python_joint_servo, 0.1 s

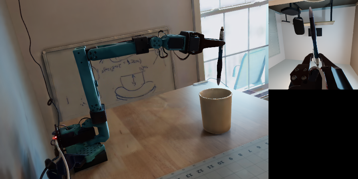R joints 15 -3 4 9 -89, 325 -94 225, 95 -26 -18, 27 96 2, 14. Camera -60 -521 324, 33 89 -32, 91 -39 -15
arm.servo_j([0.267, -0.059, 0.075, 0.165, -1.550])
arm.gripper.move(0.014)

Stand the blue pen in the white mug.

arm.servo_j([0.270, -0.084, 0.320, -0.029, -1.551])
arm.gripper.move(0.000)
